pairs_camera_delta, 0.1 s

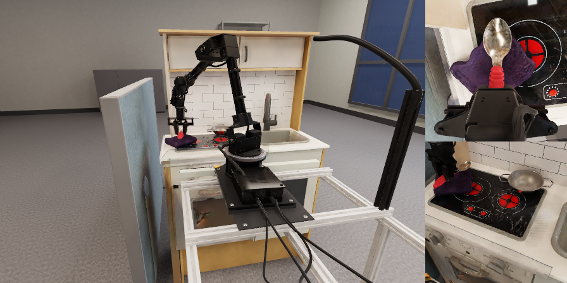R -125 -38 853, -1 94 34, 100 0 3, 22. Camera 364, -1 -94 -33

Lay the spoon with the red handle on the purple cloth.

position x=-2 y=+13 z=+2 rotation rx=-0.4 ry=+0.0 rz=-0.6 grip=-10
